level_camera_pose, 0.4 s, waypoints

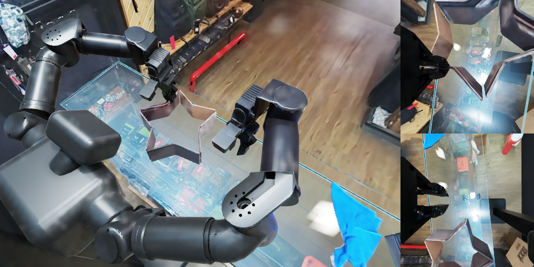R 127 703 383, -1 100 0, -75 -1 66, 25. L -134 804 696, 7 99 12, -88 0 48, 5. Camera 890, 0 84 54, 100 0 0
R532676346499600500425499566025 L466701424507599512412500548005

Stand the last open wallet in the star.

R532676346499600500425499566026 L466703423506599512412500547026
